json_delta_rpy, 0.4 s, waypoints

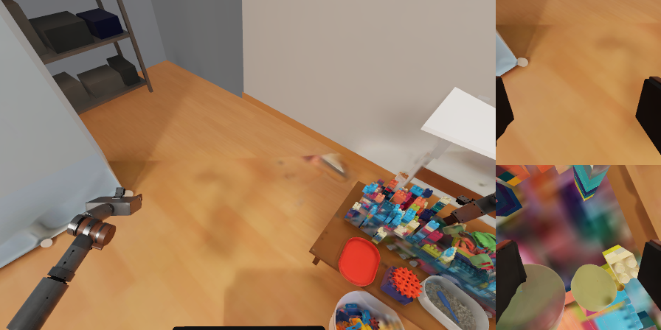R 560 -732 508, 16 6 -98, 35 -94 0, 71. L 661 458 488, 74 2 -67, 1 -100 -1, 72. Base. Camera 155 -1 1254, 66 0 -75, 0 -100 0

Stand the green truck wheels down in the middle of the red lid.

{"right": {"position": {"x": -0.1, "y": -3.8, "z": -14.5}}, "left": {"position": {"x": -0.1, "y": 0.0, "z": 0.1}}, "base": {"forward": -0.1, "left": 0.0, "turn_left": 0.0}}
